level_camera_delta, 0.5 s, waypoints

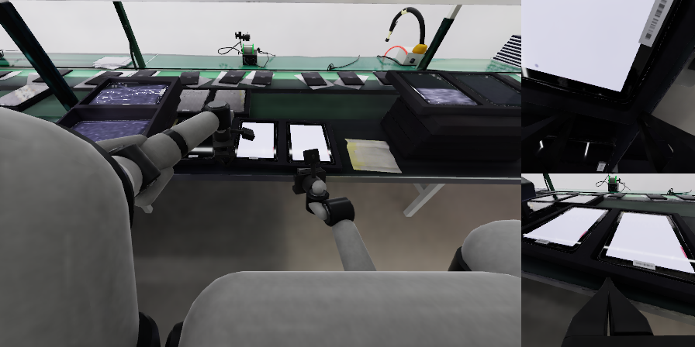R 138 496 484, -23 37 90, 97 1 24, 0. L -128 488 555, -1 100 3, 21 3 -98, 89. Base. Camera 499, 0 72 69, 100 -1 0

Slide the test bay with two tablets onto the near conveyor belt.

R515497507 L513496506502496493501 B500500501
